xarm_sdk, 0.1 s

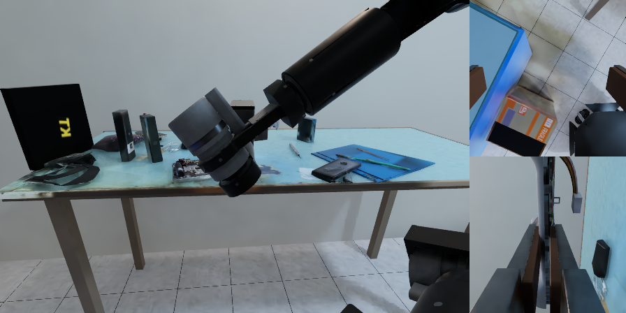R 542 -369 160, 78 -63 0, 0 0 -100, 5. L 538 428 217, 31 -2 -95, -4 -100 1, 74. Base. Head -36 22. Camera 110 -26 291, 75 -55 -37, -59 -81 0
right.set_servo_cartesian([541.9, -368.8, 160.3, -90.2, 0.2, -128.8])
right.set_gripper_position(55)
left.set_servo_cartesian([538.1, 428.0, 217.4, 179.3, -18.2, -1.9])
left.set_gripper_position(850)
base.move(0.0, 0.0, 0.0)
head.move(-35.9, 21.9)

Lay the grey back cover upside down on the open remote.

right.set_servo_cartesian([550.5, -358.0, 152.1, -89.8, 0.6, -126.7])
right.set_gripper_position(0)
left.set_servo_cartesian([538.1, 428.0, 217.2, 179.4, -18.2, -1.9])
base.move(0.0, 0.0, -0.1)
